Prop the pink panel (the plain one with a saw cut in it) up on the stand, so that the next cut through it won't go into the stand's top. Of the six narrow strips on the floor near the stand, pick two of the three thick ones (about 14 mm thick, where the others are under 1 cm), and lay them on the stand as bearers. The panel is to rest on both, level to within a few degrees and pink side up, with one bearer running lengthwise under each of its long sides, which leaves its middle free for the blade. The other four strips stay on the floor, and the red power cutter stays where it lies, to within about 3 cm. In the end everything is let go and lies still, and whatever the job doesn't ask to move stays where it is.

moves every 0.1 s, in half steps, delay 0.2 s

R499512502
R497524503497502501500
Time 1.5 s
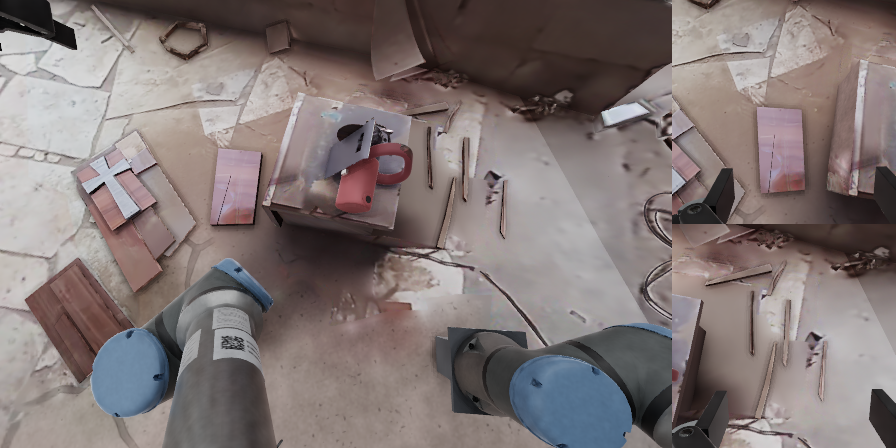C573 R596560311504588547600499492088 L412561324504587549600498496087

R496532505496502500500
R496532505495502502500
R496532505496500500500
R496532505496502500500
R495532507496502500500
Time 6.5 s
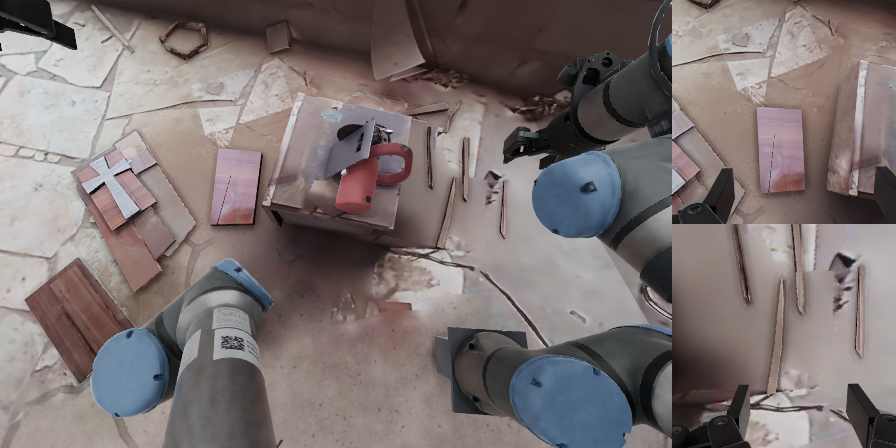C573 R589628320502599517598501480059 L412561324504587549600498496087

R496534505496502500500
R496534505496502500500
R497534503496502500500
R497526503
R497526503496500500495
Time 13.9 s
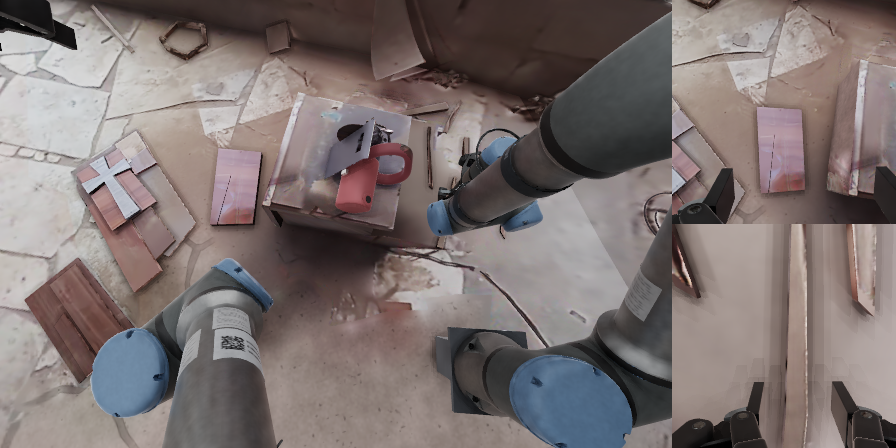C573 R584710325500600497596499472045 L412561324504587549600498496087

R499510502
R500506500
R499506502
R499504502
R499506502
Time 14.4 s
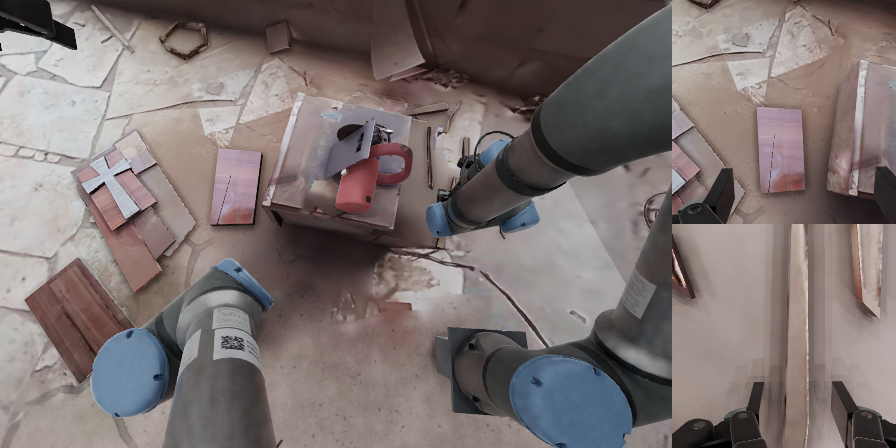C573 R584712325500600497596499472045 L412561324504587549600498496087

R499506502
R499506502
R499506502
hold
R499504502
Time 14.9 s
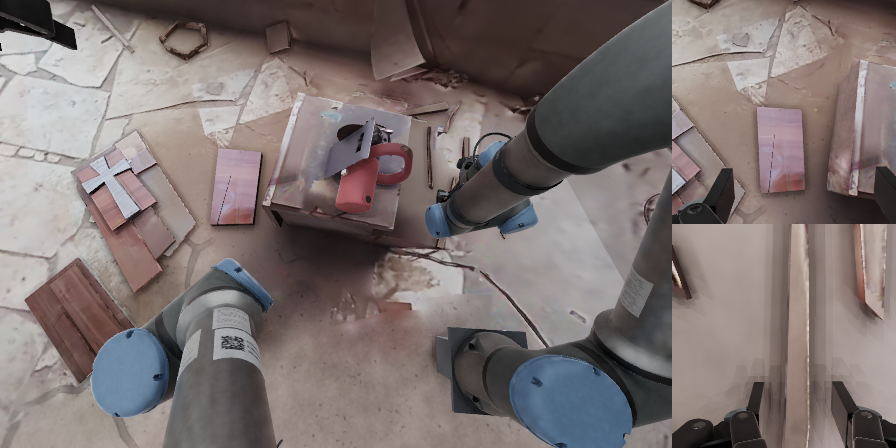C573 R584714325500600497596499472045 L412561324504587549600498496087

hold
R499504502
R499504502
R499506502
R499506502
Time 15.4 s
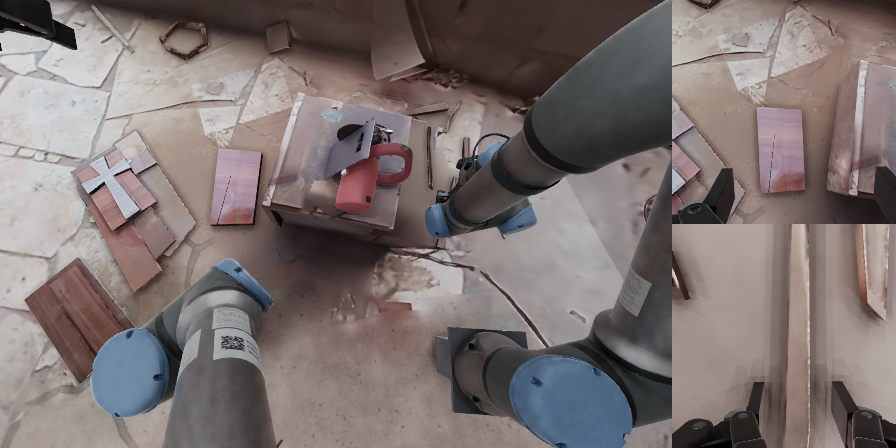C573 R584715325500600497596499472045 L412561324504587549600498496087

R499506502
R499502502499500502460
R499500502499500502460
R501500503500500500460
R499498497500500500474
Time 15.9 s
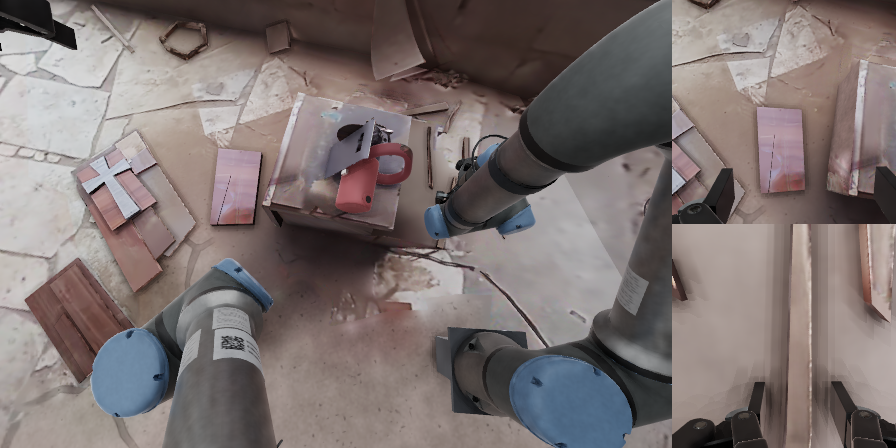C573 R584715325499600497596500472035 L412561324504587549600498496087

R500500500500500500483
R500500500
R500500500
R500500500500500500514
R500498500
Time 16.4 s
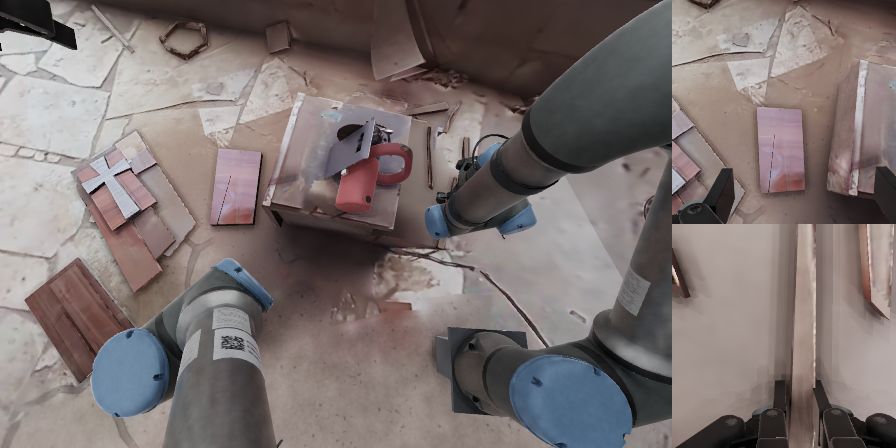C573 R584715324499600497596500472018 L412561324504587549600498496087

hold
R500498500500500500492
R500500500500500500486
R500500500500500500488
hold
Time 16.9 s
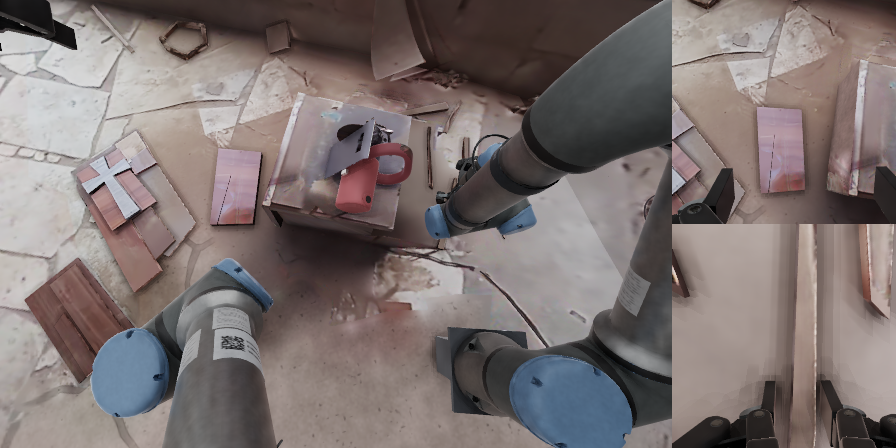C573 R584715324499600497596500473024 L412561324504587549600498496087

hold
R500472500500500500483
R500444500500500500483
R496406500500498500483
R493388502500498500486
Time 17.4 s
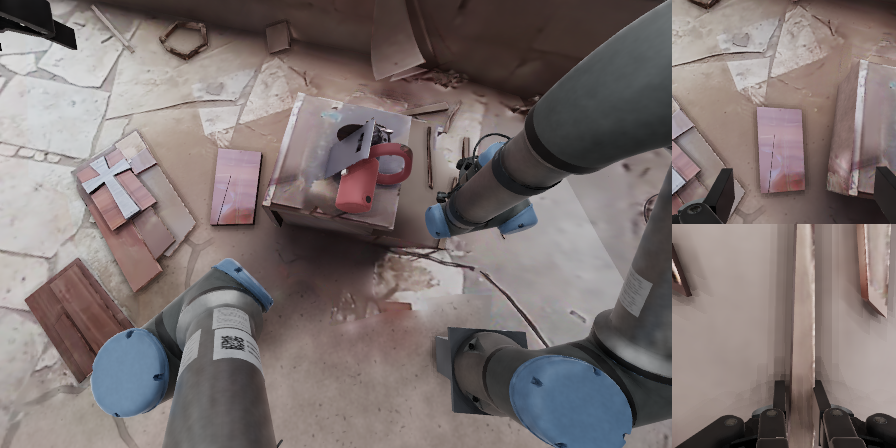C573 R584712324499600496596500473016 L412561324504587549600498496087

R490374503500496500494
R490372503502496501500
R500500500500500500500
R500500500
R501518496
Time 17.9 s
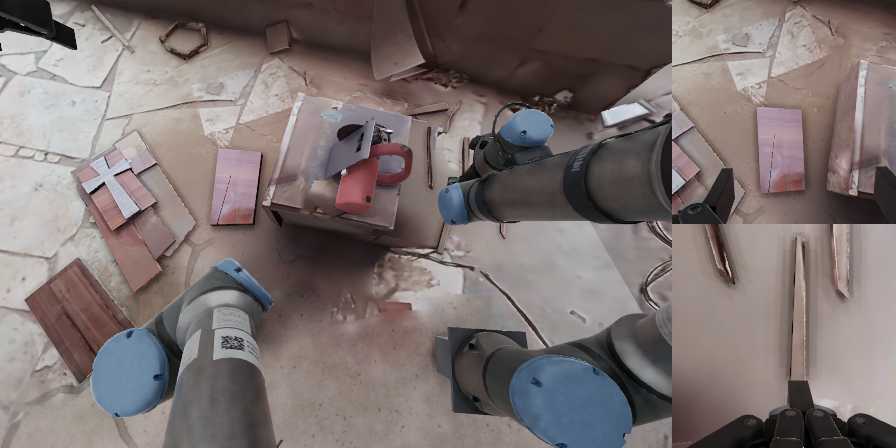C573 R583688325499600497597500474000 L412561324504587549600498496087

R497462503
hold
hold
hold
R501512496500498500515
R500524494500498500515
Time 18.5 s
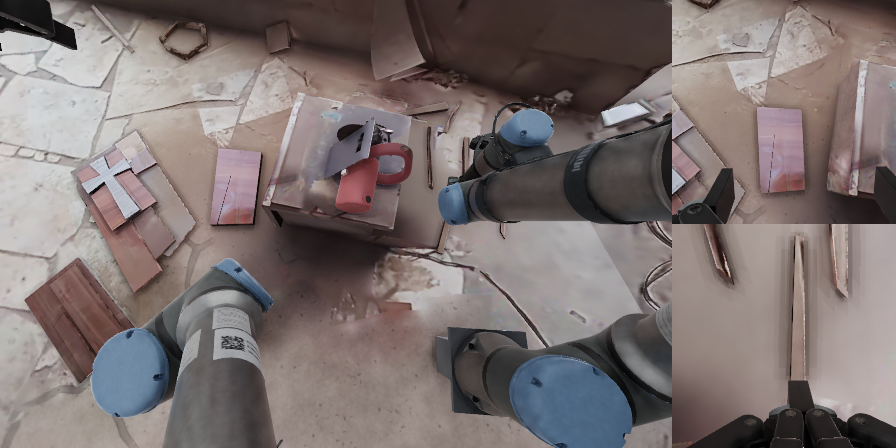C573 R583689325499600496596500474000 L412561324504587549600498496087

R502532490500498500514
R501526492
R504524491500500500515
R504526491500500500515
R504528491500500500514
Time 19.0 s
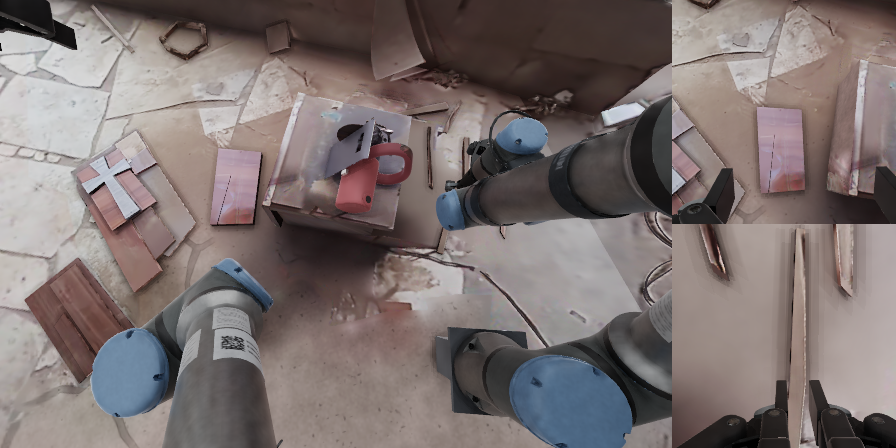C573 R583694324499600497597500474016 L412561324504587549600498496087

R503524493
R502518494
R502516494
R501516496
R501518496
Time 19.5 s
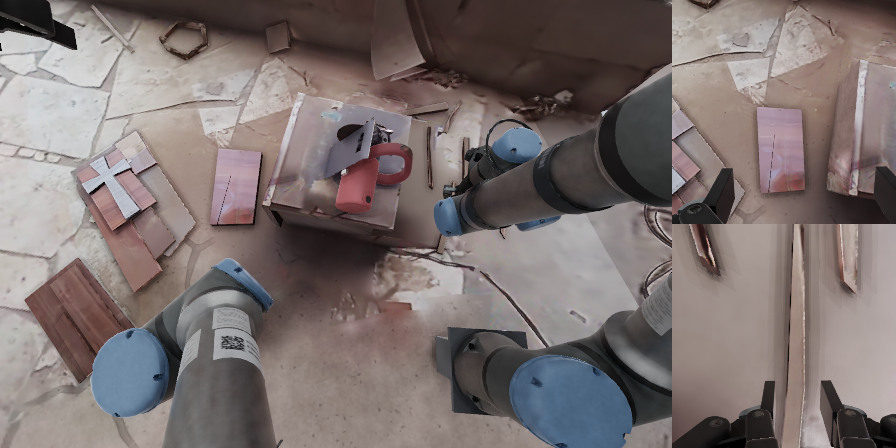C573 R583699322499600497597500474031 L412561324504587549600498496087

R501516496
R501516498
R501514498
R501512498
R500510500
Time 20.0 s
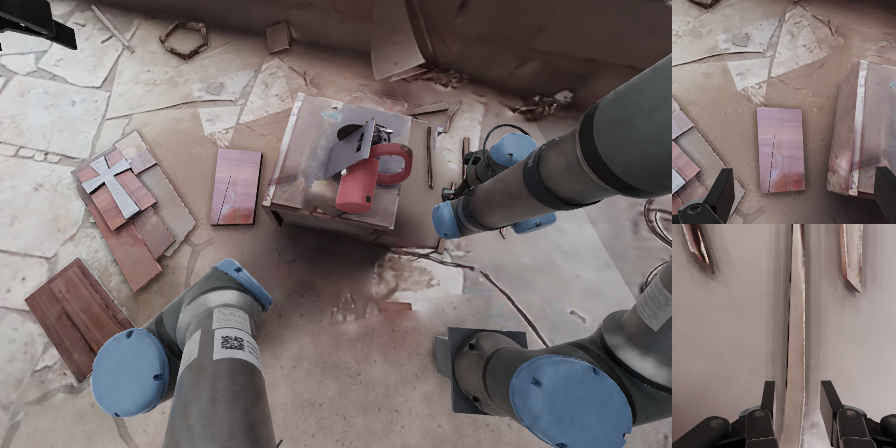C573 R584702322499600497597500474031 L412561324504587549600498496087

R500508500
R500510500
R500508500
R500508500
R500506500
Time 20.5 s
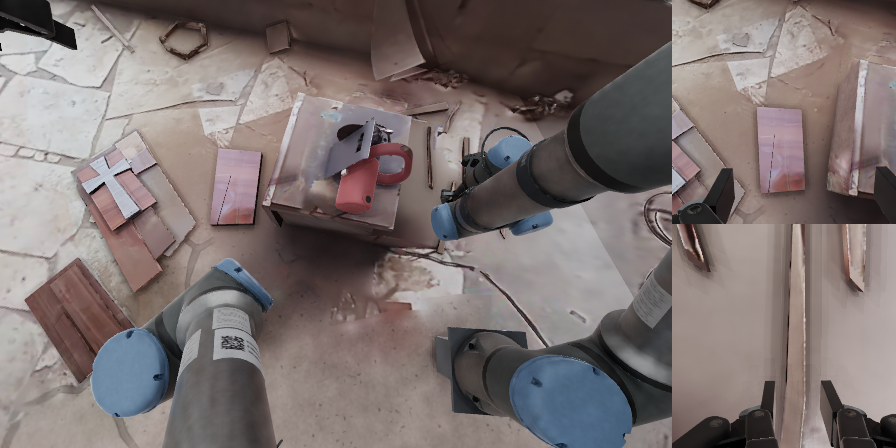C573 R584704321499600497597500474031 L412561324504587549600498496087

R500506500
R500506500
R499506502
R499506502
R500506500
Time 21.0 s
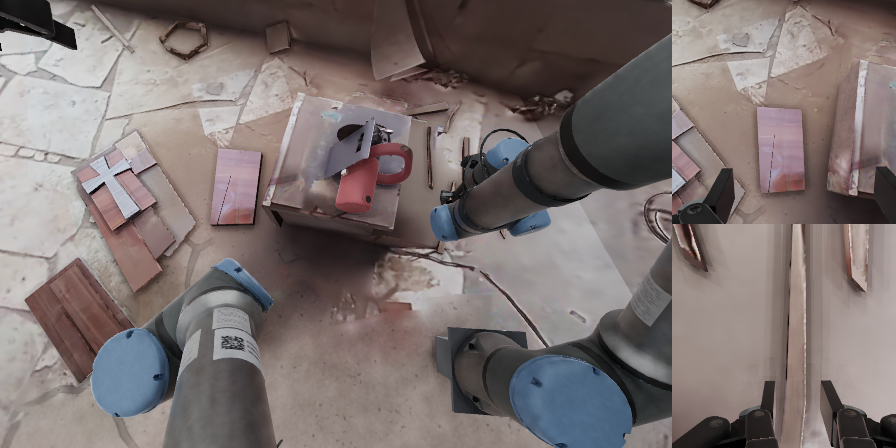C573 R584706321499600497597500474031 L412561324504587549600498496087

R500506500
R500508500
R500508500
R500506500
hold
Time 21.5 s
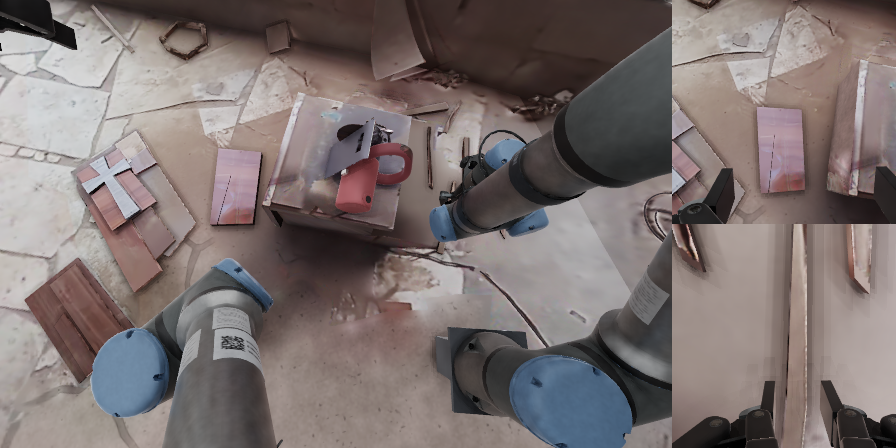C573 R584707321499600497597500474031 L412561324504587549600498496087

hold
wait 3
R500508500
R502512501
R502516501
R501512503
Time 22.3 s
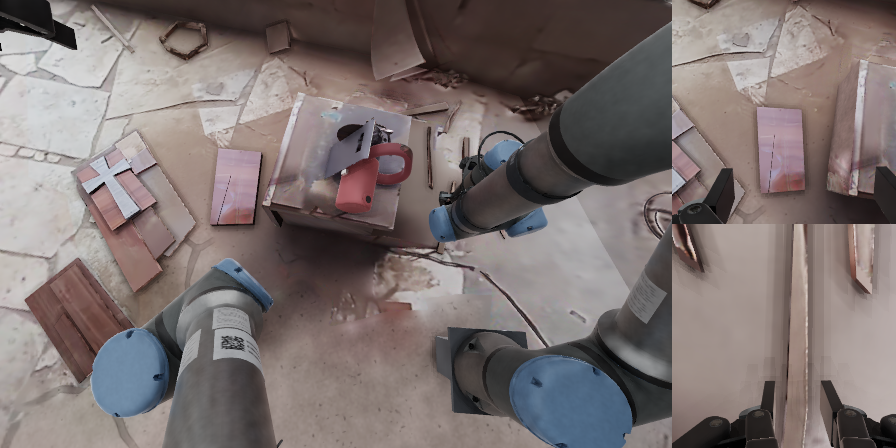C573 R584708321499600497597500474031 L412561324504587549600498496087

R502510501
R502508501
R502510501
R500510500
R500508500
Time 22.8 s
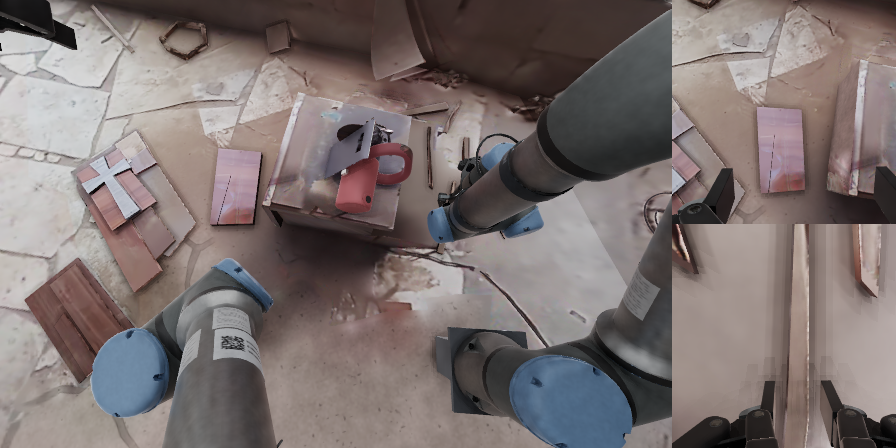C573 R584711322499600497597500474031 L412561324504587549600498496087

R500506500
R502506501
R502506501
R502506501
R500506500
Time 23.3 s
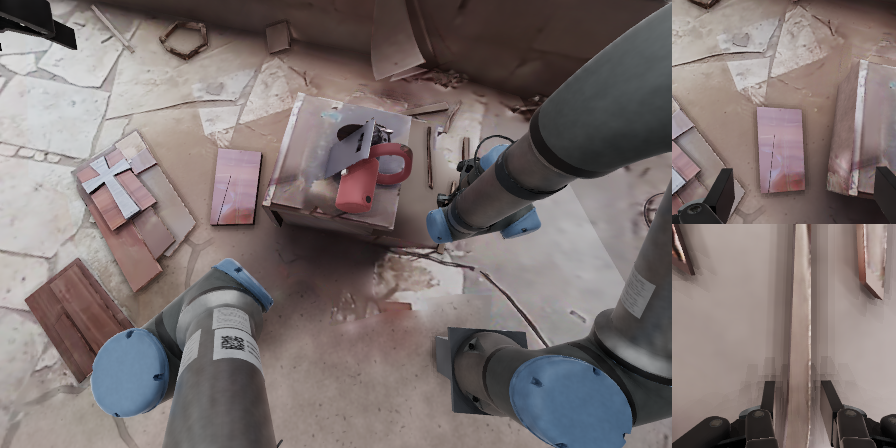C573 R584712322499600497597500474031 L412561324504587549600498496087

R500506500
R500506500
R500504500
R500504500
R500506500
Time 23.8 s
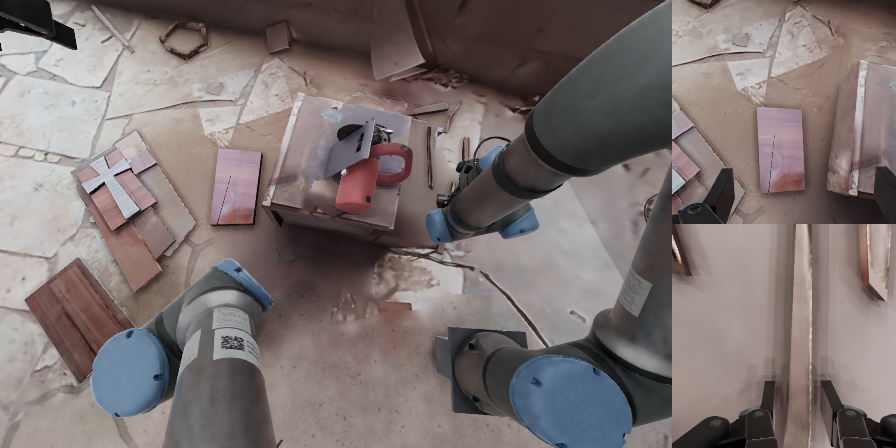C573 R584714322499600497597500474031 L412561324504587549600498496087

R500506500
R500506500
R500502500500500500470
R501502498500500500470
R500500500500500500471
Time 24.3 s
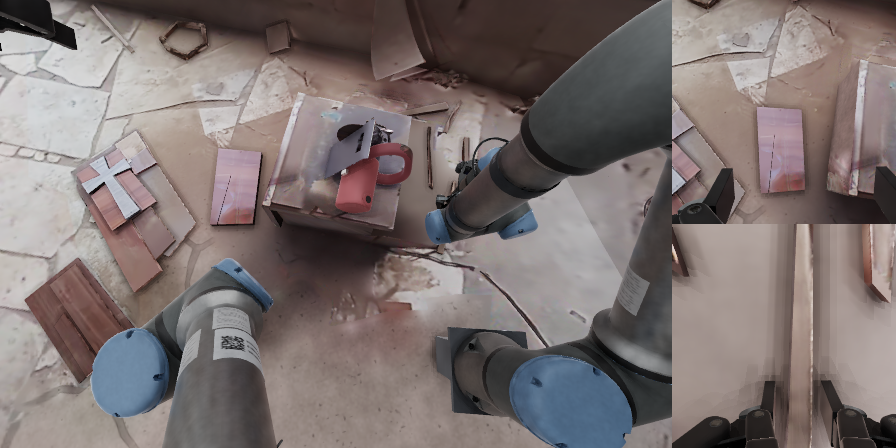C573 R584715322499600497597500474030 L412561324504587549600498496087

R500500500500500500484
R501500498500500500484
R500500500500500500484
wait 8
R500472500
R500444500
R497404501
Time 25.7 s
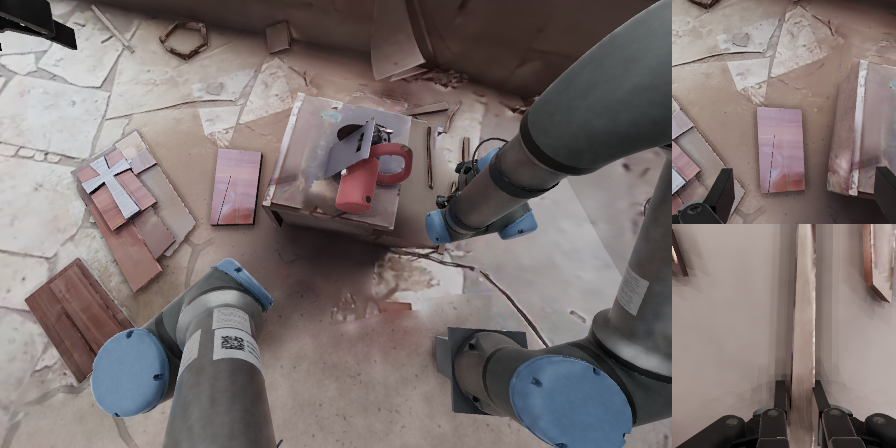C573 R584715322499600497597500474017 L412561324504587549600498496087

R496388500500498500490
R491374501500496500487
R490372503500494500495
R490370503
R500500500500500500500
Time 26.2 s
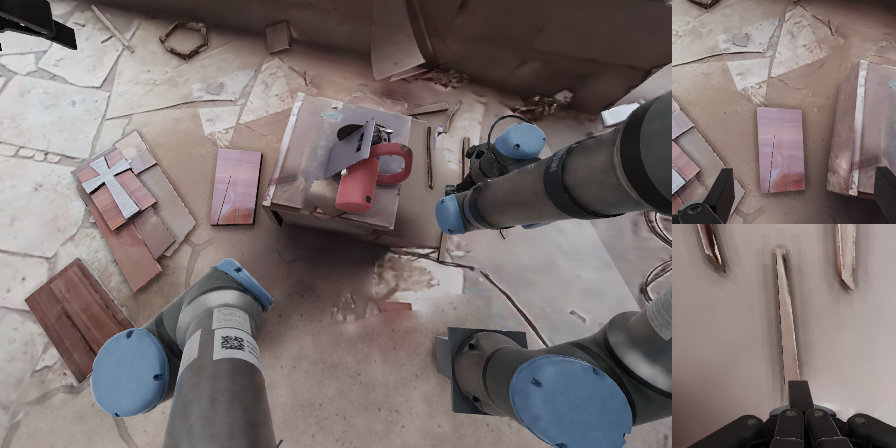C573 R583692322499600496597500476000 L412561324504587549600498496087

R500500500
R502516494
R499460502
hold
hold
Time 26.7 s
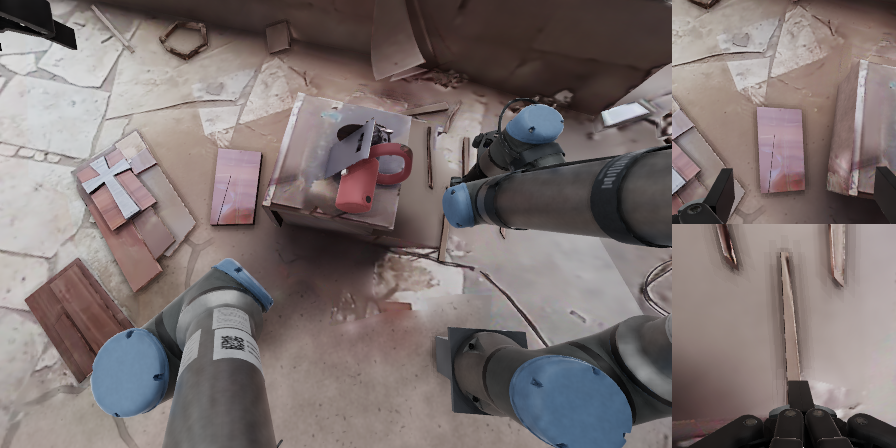C573 R582683322499600496597500476000 L412561324504587549600498496087

hold
R500502504500514500514
R501504509500530500500
R502504511500542500507
R502504511500542500495
R502504511500542500500
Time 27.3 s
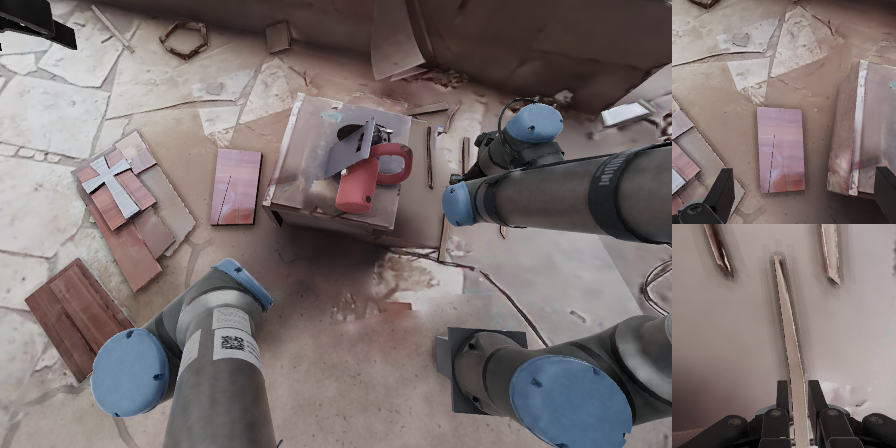C573 R582684323499600496594500465014 L412561324504587549600498496087

R502506511500542500500
R502504511500542500508
R502504511500540500508
R501502509500526500508
R502504507500524500500
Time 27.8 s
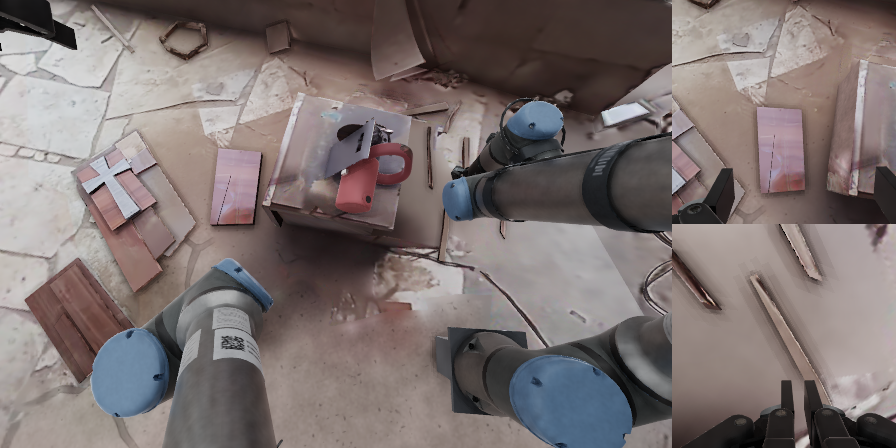C573 R583684326498600497577499436013 L412561324504587549600498496087

R502504507500526500500
R502504507500528500500
R500502506500524500508
R500502506500522500508
R502502507500524500507
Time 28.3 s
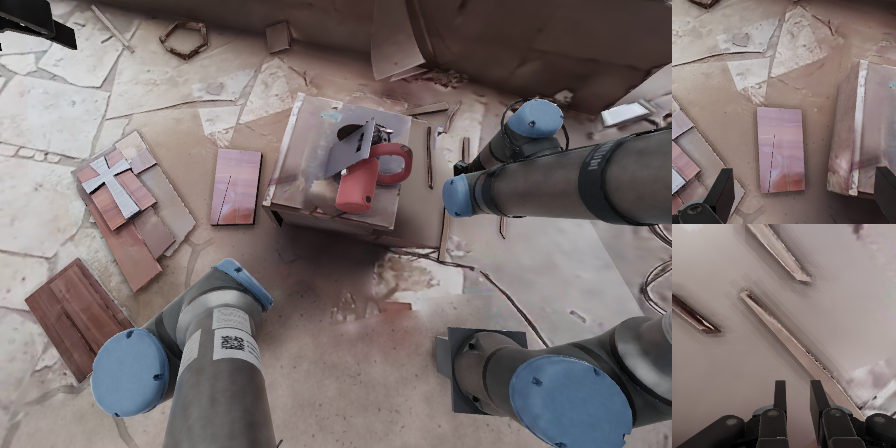C573 R583685327498600497562499422018 L412561324504587549600498496087

R502502505500520500500
R500502504500518500504
R500502504499518502500
R500502504499518502500
R502502505500518500500
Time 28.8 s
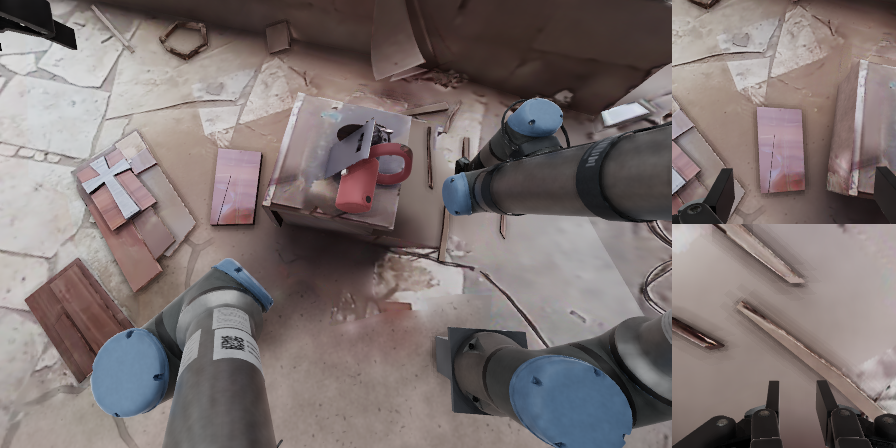C573 R583686329497600498548499413027 L412561324504587549600498496087

R501502503500516500500
R502502505500516500500
R500502504500516500500
R500502506500518500500
R500502504500520500500
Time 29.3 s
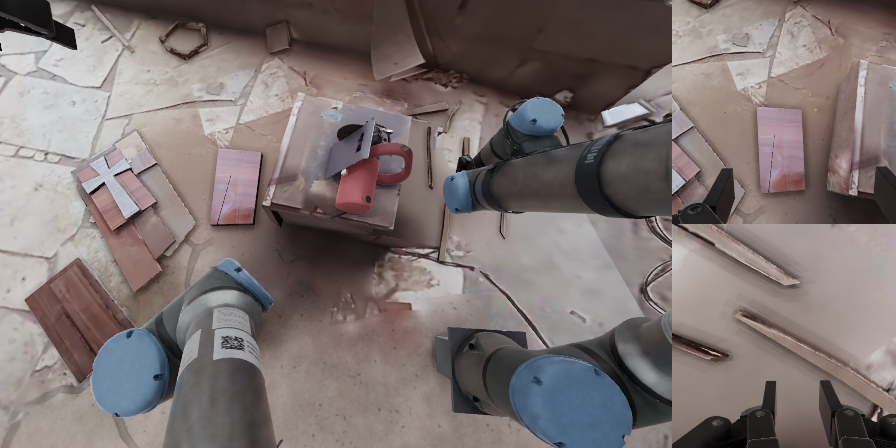C573 R584686330496600498536499407029 L412561324504587549600498496087

R500502504500516500500
R501502503500510500500
hold
hold
hold
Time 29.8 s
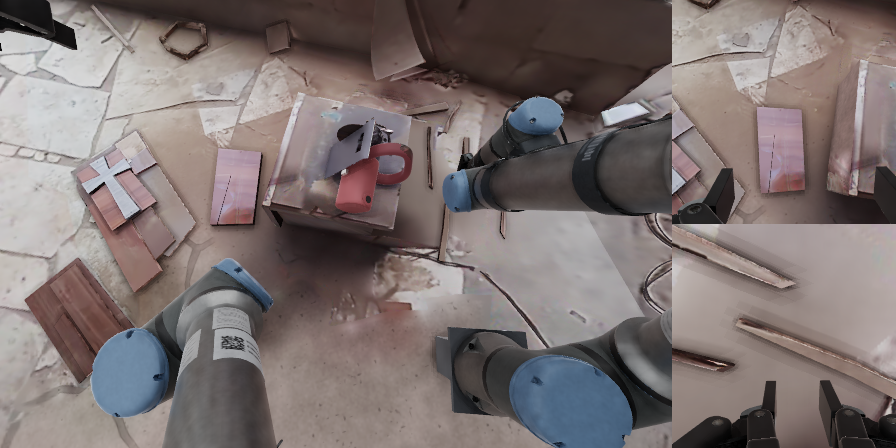C573 R584686331496600498525499403029 L412561324504587549600498496087

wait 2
R499502502500506500500
R499504502500512500500
R500506504500520500500
R500508506501526498500
R501510509501532498500
R501512509501538498500
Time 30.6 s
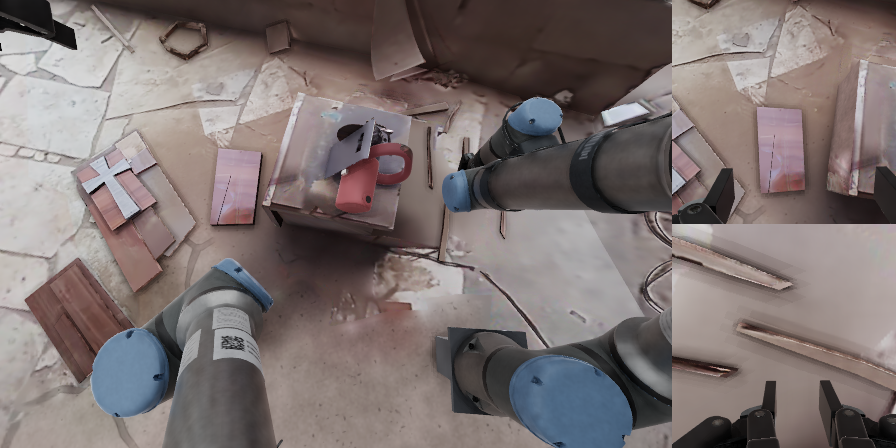C573 R584687331496600499517499401029 L412561324504587549600498496087

R501514509498542499500
R502516511498546499500
R501518513498550499500
R502518511501554498500
R502518511501556498500
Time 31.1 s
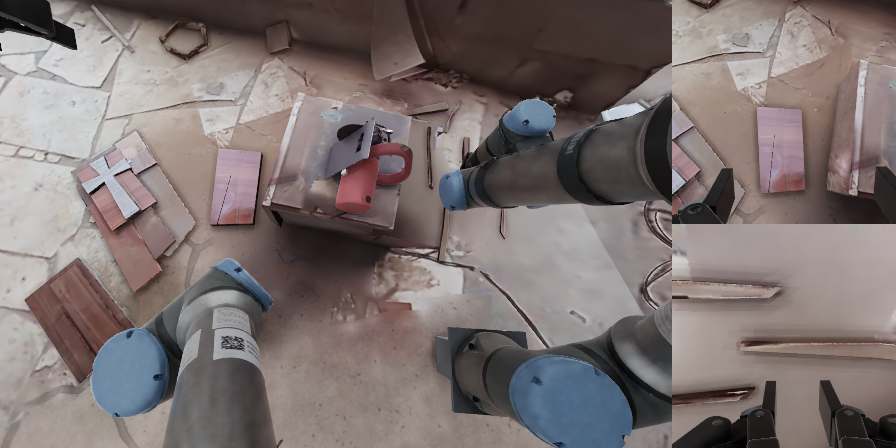C573 R584690334497600499484499401029 L412561324504587549600498496087

R502520511501558498500
R501522513500560500500
R503522514500562500500
R503522514500562500500
R504522512501562498500
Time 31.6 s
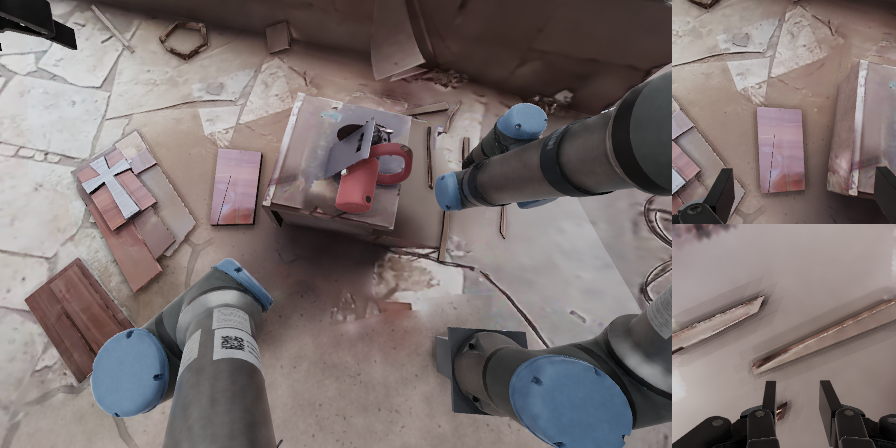C573 R584695336498600501442500419029 L412561324504587549600498496087

R504522512501560498500
R502520511500558500500
R502520511500556500500
R503520510500556500500
R503520510500554500500
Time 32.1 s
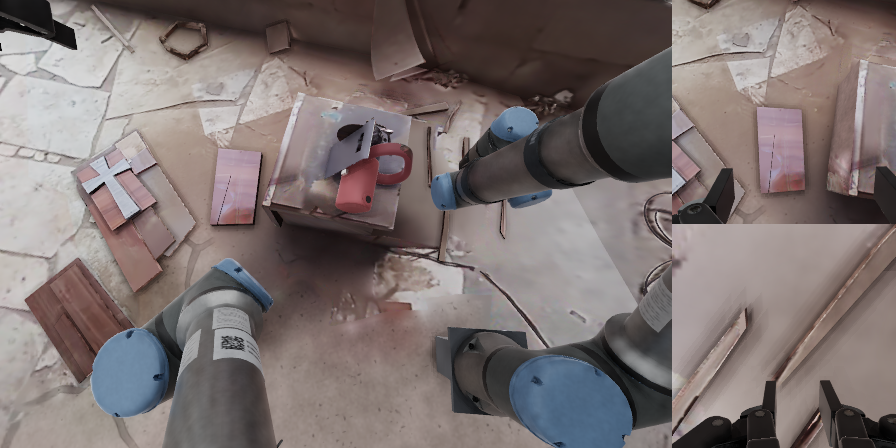C573 R585700339499600502411500455029 L412561324504587549600498496087

R501518509502550501500
R503518508502546501500
R504516506501540498500
R502514505500536500500
R500512504500530500500
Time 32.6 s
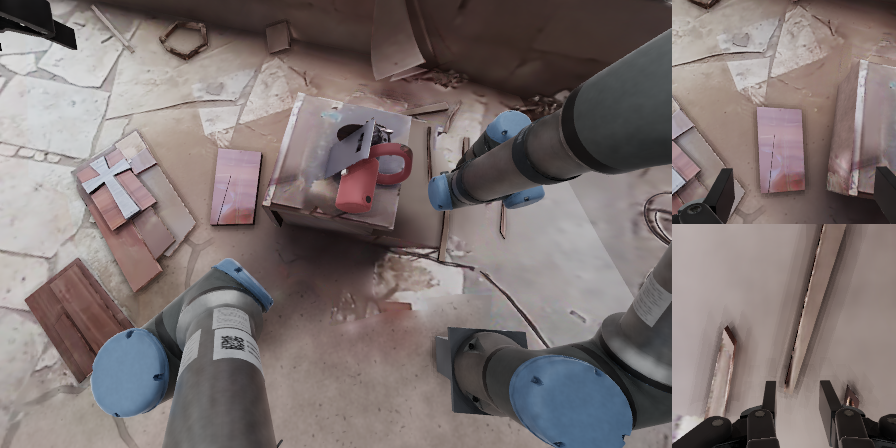C573 R586704341500600503400500495029 L412561324504587549600498496087

R500510504502524501500
R501506503500518500500
R502504501500510500500
hold
hold
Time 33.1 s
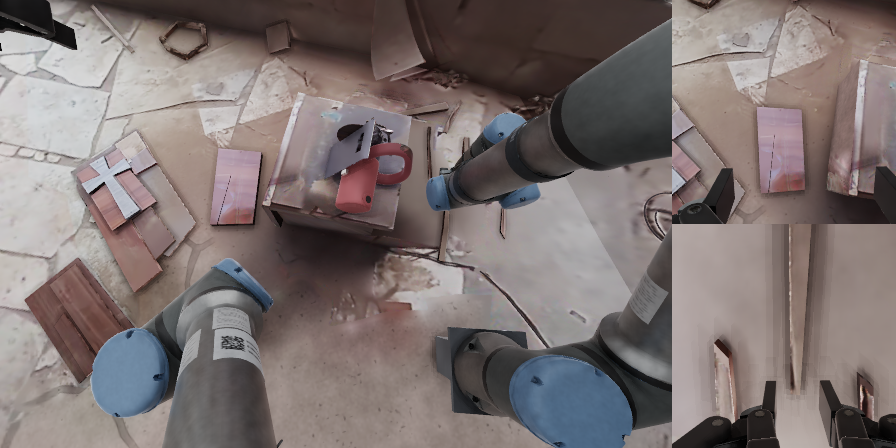C573 R586706343500600503401500515029 L412561324504587549600498496087

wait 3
R500506500
R499512497
R499516497
R499516497
R499512497
R498510499
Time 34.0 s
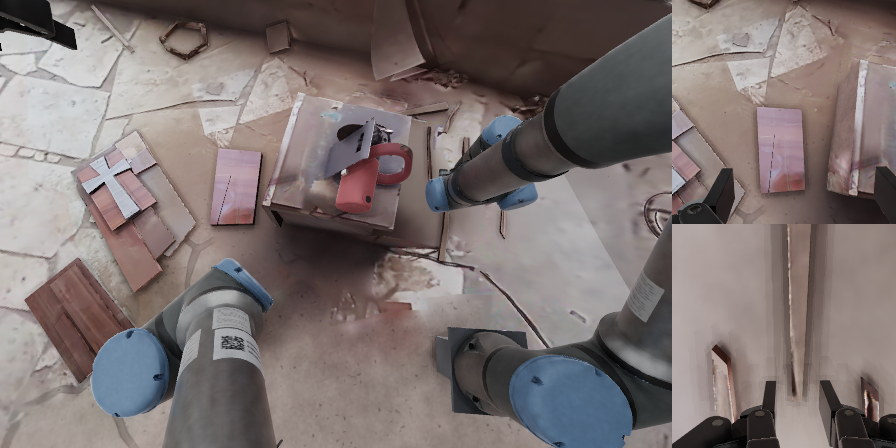C573 R586708342500600503401500516029 L412561324504587549600498496087

R498508499
R498510499
R498510499
R498510499
R500508500
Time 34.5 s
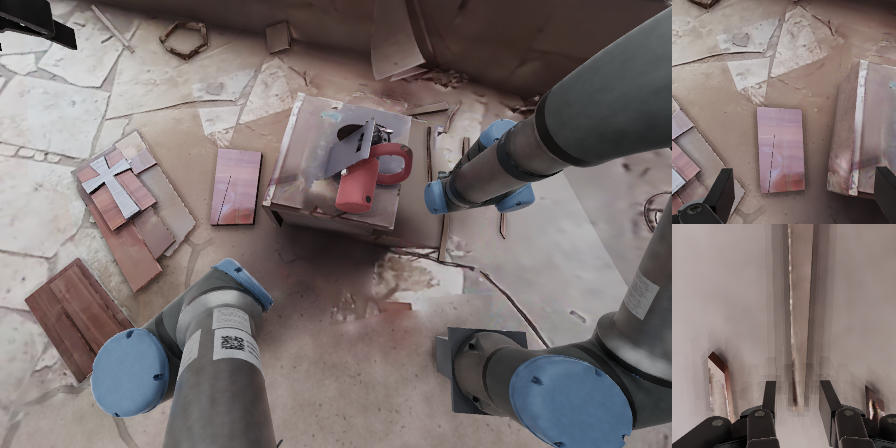C573 R586711342500600503401500516029 L412561324504587549600498496087

R499506502
R499504502
R499504502
R500506500
R500506500
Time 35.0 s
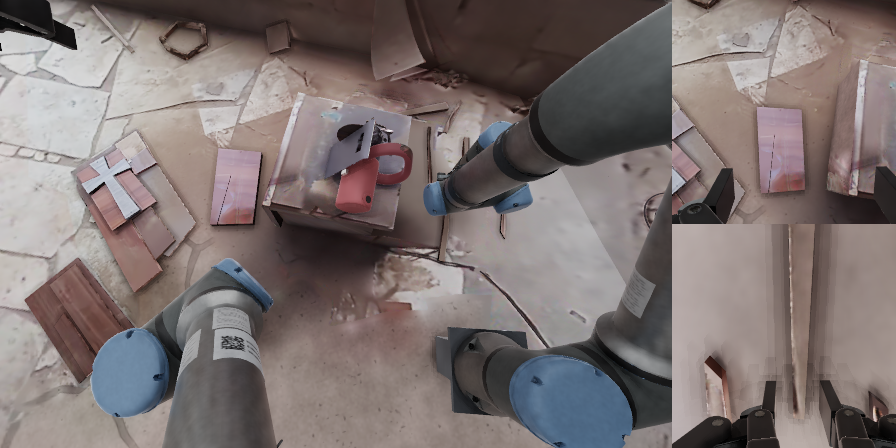C573 R586712341500600503401500516029 L412561324504587549600498496087

R500506500
hold
R499504502
R499504502
R499506502
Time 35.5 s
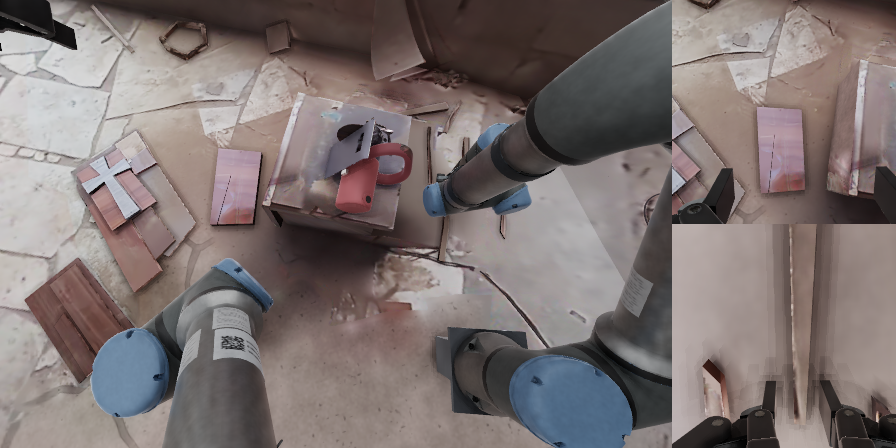C573 R586713341500600503401500516029 L412561324504587549600498496087

R499506502
R499506502
R499504502
R500502500500500500471
R500500500500500500471
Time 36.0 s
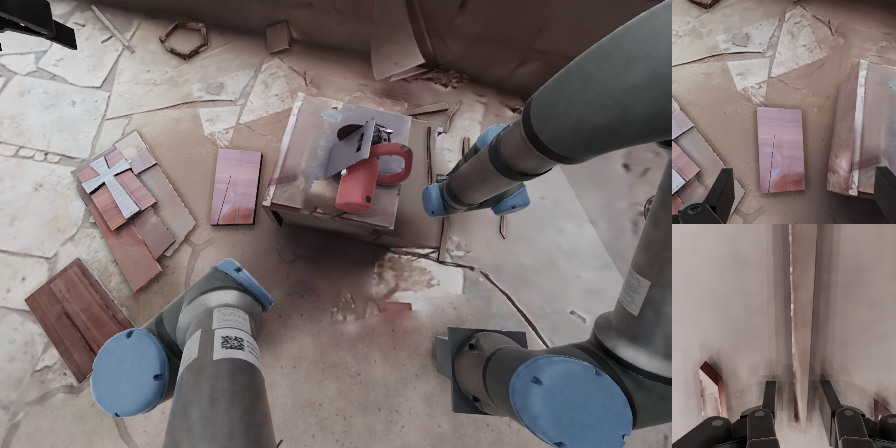C573 R586715341500600503401500516029 L412561324504587549600498496087

R500500500500500500473
R500500500500500500490
R500500500500500500492
R500500500500500500492
R500500500500500500492
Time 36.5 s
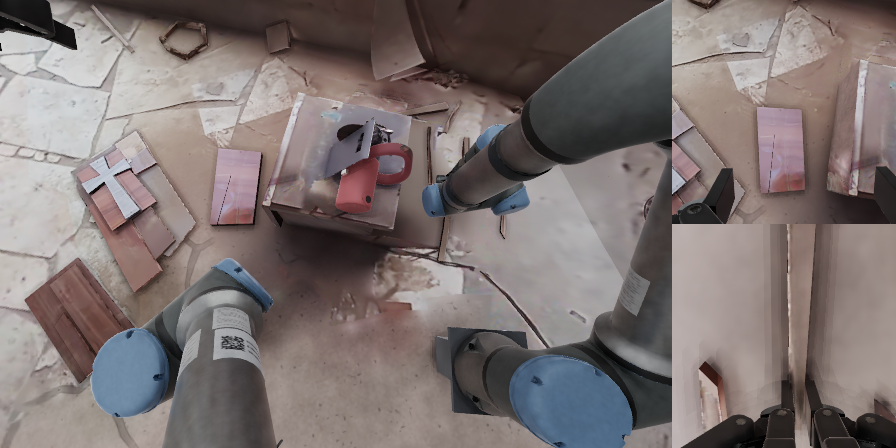C573 R586715341500600503401500516009 L412561324504587549600498496087

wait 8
R500494500
R500486500
R500480500
R500480500
R500480500
R500480500
R500486500
R500494500
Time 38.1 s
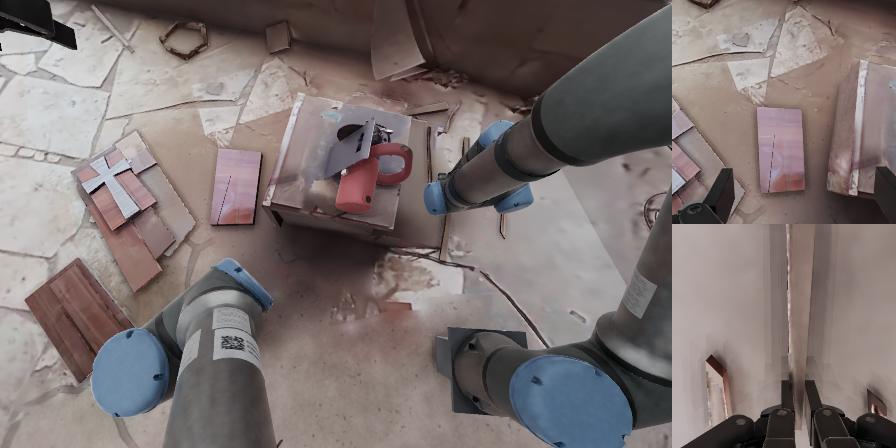C573 R586711341500600503401500516009 L412561324504587549600498496087

hold
hold
R500480500
R500460500
R497430501
R497414503
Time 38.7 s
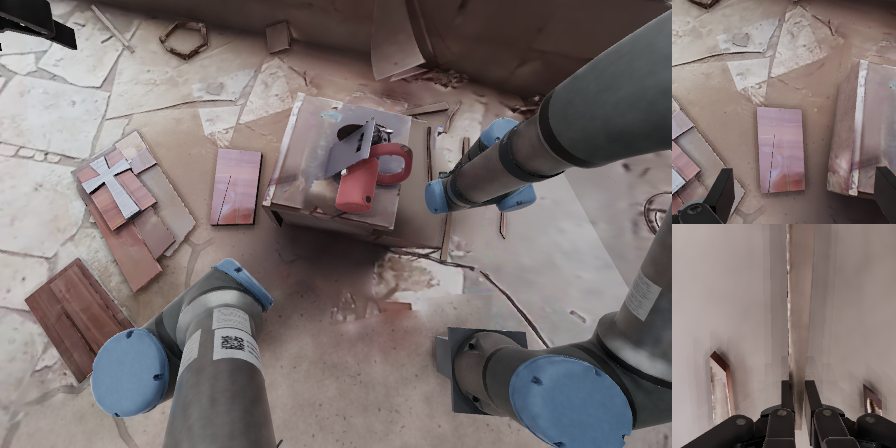C573 R586708341500600503401500516009 L412561324504587549600498496087

R496398505
R496392505
R497388503
R494388504
R495388507
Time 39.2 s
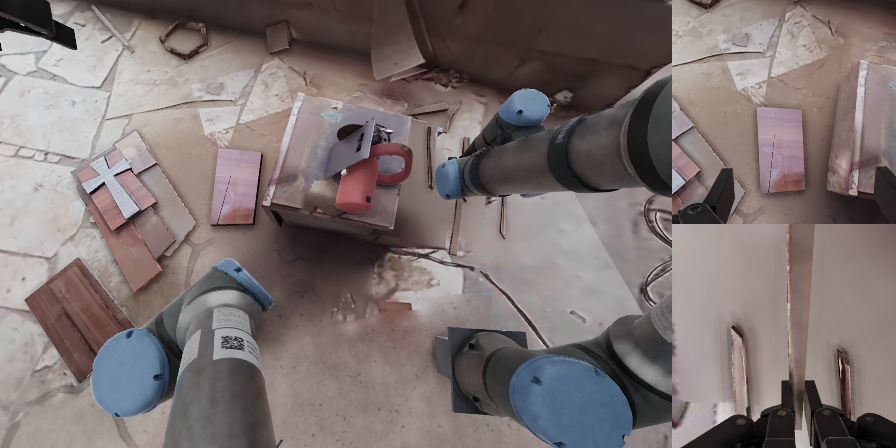C573 R586687342501600503401500516009 L412561324504587549600498496087

R493388506
R496388505500498500492
R493386506
R495386507
R495388507
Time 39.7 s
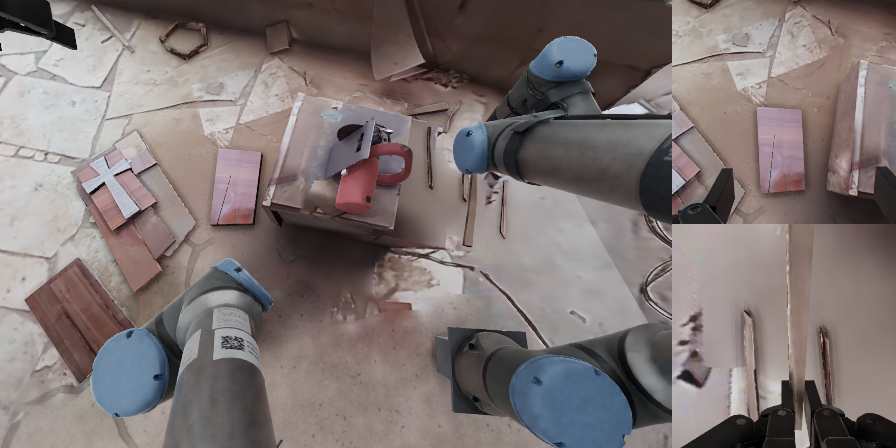C573 R585662343501600502401500516009 L412561324504587549600498496087

R496388505
R493388506
R489392506502498501492
R486396509
R477408510
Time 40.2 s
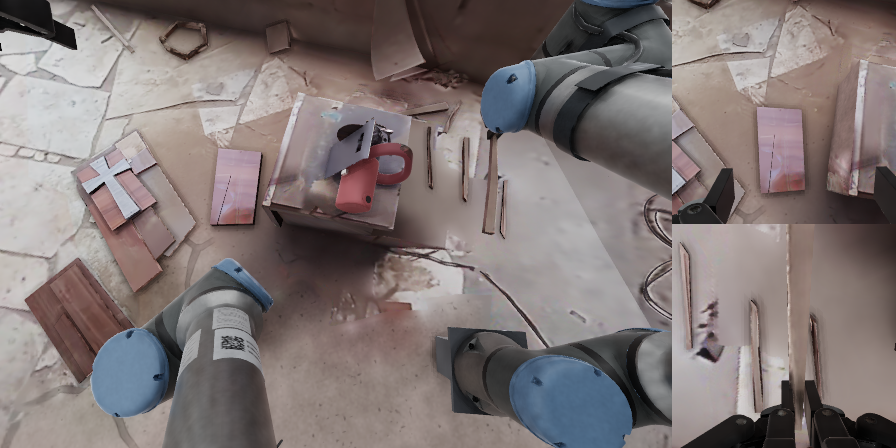C573 R584636344501600503401500515009 L412561324504587549600498496087

R470414512
R457428516500498500492
R450432517
R456456515
R463472511
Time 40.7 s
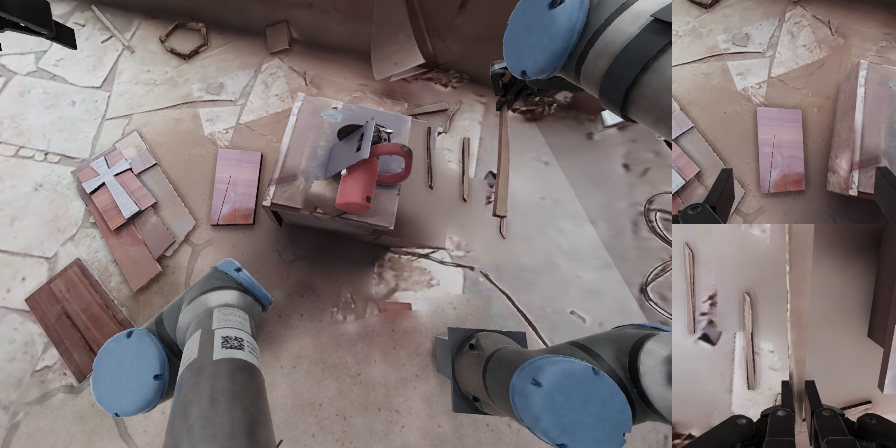C573 R577616346500600503401500514009 L412561324504587549600498496087

R472484511
R470484510
R473484509
R476488508
R475490510
